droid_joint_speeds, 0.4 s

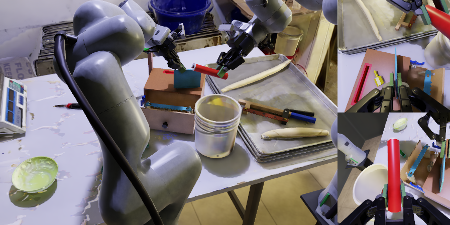R joints -3 21 6 -110 53 96 -108, 517 -80 243, -33 80 -50, 92 15 -37, 27. L joints 27 40 -49 -96 -11 125 97, 628 25 213, -14 -61 -78, -97 23 -1, 8. Camera -482 407 966, 74 -22 -64, -29 -96 -1

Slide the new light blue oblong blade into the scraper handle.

[0.00, 0.00, 0.00, 0.00, 0.00, 0.00, 0.00, 0.99, -0.01, 0.01, 0.01, 0.02, 0.00, -0.02, -0.01, 0.90]
